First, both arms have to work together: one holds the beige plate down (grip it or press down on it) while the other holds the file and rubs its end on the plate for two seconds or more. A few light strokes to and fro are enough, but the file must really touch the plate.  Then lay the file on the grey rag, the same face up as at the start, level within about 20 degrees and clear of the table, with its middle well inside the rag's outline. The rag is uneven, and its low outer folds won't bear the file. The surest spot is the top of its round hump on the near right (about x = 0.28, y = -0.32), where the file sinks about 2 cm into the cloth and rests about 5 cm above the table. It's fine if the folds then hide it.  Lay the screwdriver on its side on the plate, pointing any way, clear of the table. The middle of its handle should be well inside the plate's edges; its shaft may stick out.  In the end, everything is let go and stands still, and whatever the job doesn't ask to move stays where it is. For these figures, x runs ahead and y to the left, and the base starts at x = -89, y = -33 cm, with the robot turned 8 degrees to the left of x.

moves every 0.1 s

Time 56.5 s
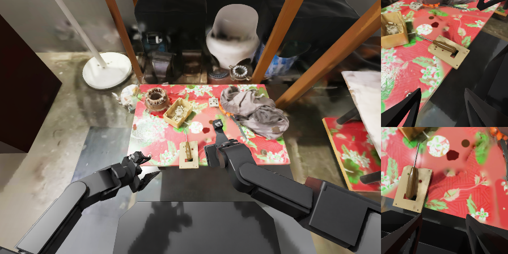C560 R523647311486588545596501528060e595597256 L469650298565558549560501420059e404594212

R503501500
R503501500
R503501499
R504501499
R503501499
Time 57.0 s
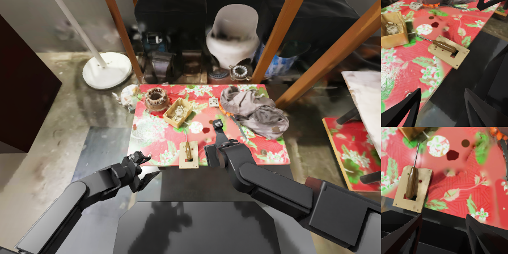C560 R523647311486588545596501528060e595597256 L469650298565558549560501420059e404594212

R503501499
R503501500
R503501500
R503501499
R503501500
R503501499
R503501499
R503501499
done
